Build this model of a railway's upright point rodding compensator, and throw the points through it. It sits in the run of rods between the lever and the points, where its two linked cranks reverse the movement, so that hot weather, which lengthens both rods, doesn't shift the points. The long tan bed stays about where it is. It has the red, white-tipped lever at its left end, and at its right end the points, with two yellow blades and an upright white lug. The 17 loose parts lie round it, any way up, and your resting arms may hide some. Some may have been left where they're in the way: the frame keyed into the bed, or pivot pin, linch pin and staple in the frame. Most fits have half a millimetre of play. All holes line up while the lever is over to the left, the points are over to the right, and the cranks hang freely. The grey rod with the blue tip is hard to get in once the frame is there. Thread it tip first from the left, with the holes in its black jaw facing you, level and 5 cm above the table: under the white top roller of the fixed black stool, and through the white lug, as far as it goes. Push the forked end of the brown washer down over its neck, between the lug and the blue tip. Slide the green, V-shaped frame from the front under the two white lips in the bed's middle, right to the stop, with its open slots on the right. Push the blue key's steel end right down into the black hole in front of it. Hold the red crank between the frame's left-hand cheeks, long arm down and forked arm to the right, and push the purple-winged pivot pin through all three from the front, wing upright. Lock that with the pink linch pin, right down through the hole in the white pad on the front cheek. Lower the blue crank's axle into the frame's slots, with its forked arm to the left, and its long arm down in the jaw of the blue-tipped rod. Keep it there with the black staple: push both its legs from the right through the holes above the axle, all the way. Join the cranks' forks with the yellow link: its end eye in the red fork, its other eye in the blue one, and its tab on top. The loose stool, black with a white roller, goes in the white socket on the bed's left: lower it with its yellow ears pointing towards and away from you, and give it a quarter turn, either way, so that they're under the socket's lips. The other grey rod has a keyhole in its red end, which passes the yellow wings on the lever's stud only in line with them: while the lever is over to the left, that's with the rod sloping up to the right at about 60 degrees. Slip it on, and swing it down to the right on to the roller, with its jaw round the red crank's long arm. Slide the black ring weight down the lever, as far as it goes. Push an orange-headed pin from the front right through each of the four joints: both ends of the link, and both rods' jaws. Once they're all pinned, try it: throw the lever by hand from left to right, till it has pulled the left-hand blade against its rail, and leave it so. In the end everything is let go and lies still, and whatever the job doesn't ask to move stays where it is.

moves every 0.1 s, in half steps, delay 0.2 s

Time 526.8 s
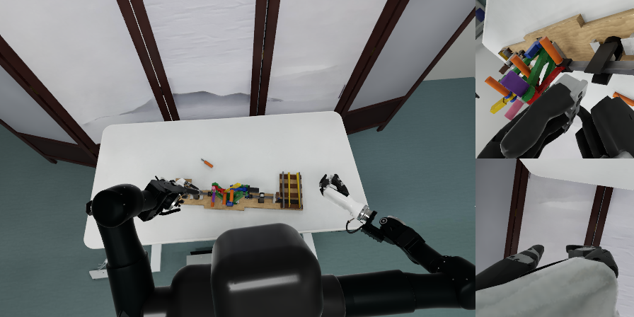C562 R580732352511533594402519505025e623673263 L461757356577557527442547566023e432650303

L498498530512532521500e513506506
L498498530512532521500e507508506
L494502530509530520500
L493504526509530520500
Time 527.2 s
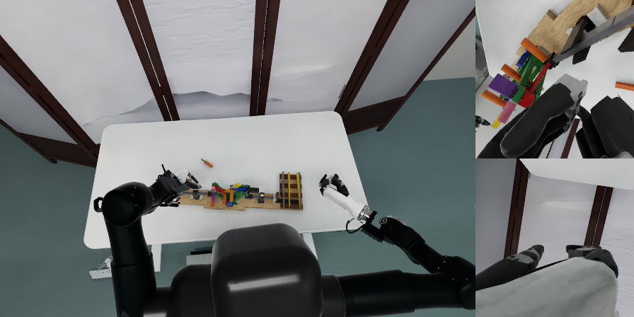C562 R580732352511533594402519505025e623673263 L461756362573567515453532582023e436651304

L496506525511530519500
L497508527509530520500
L498508529509532520500e500518511
L496508531511532519500e493520511
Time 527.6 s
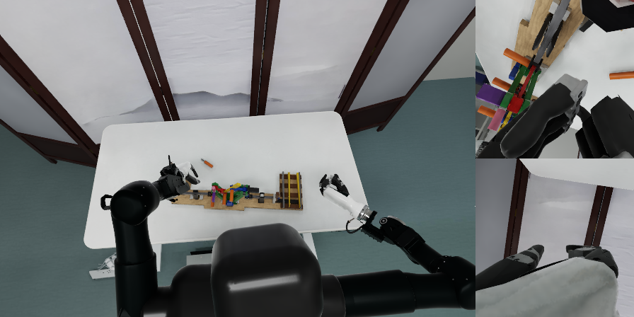C562 R580732352511533594402519505025e623673263 L460756367566575507467521592023e439652305

L490510531511528519500
L490510531512528521500
L496512531511530519500
L495514532509532520500e491528512
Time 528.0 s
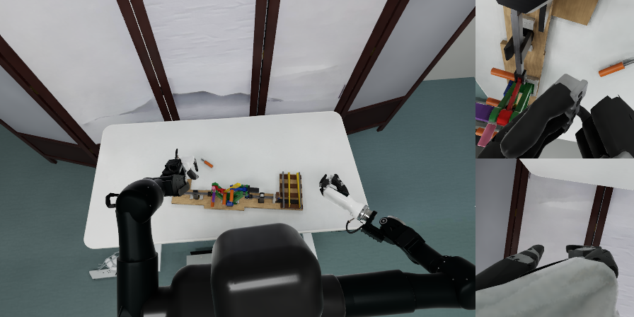C562 R580732352511533594402519505025e623673263 L459758373552585499490508599023e440657307

L494514530509532520500e485528512
L486514533511528519500
L486516533511528519500
L494518530511530519500
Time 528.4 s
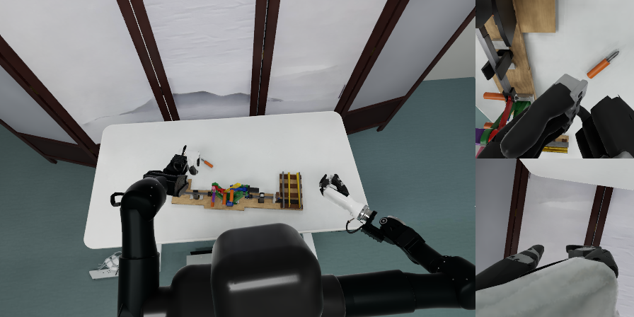C562 R580732352511533594402519505025e623673263 L459760379540591495510501599023e441661309

L491520529511532519500e489534510
L491520529509532520500e483536511
L483520530511526519500
L484520527511526517500
